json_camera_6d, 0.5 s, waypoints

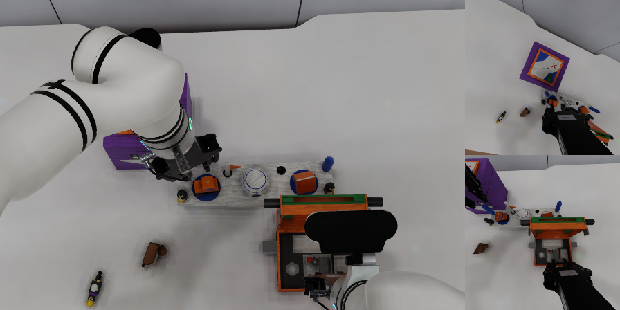R 137 174 876, -3 6 100, 100 -4 3, 26. L -51 18 844, 13 29 95, 91 -42 0, 26. Camera 931, 0 -31 -95
{"right": {"position": [0.137, 0.174, 0.876], "rotation": [-0.045, -0.997, 0.062, 0.999, -0.043, 0.032], "gripper": 0.026}, "left": {"position": [-0.051, 0.018, 0.844], "rotation": [-0.400, -0.861, 0.314, 0.907, -0.421, 0.003], "gripper": 0.026}}

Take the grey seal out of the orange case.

{"right": {"position": [0.134, 0.173, 0.878], "rotation": [-0.055, -0.997, 0.053, 0.998, -0.053, 0.025], "gripper": 0.027}, "left": {"position": [-0.074, 0.014, 0.869], "rotation": [-0.046, -0.988, 0.145, 0.999, -0.043, 0.022], "gripper": 0.026}}
